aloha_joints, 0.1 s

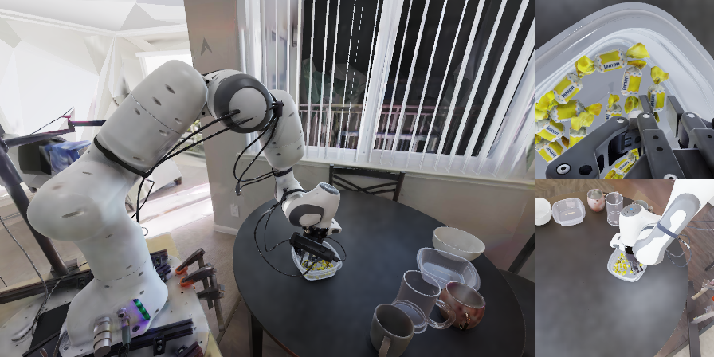R joints -16 47 7 -115 6 155 -44, 541 -58 18, -8 15 -98, -47 87 17, 19. Camera 71 -507 663, 51 76 -41, 83 -56 -1
[-0.279, 0.828, 0.131, -2.006, 0.113, 2.709, -0.772, 0.22]

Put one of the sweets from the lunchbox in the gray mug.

[-0.279, 0.828, 0.131, -2.006, 0.113, 2.709, -0.772, 0.00]
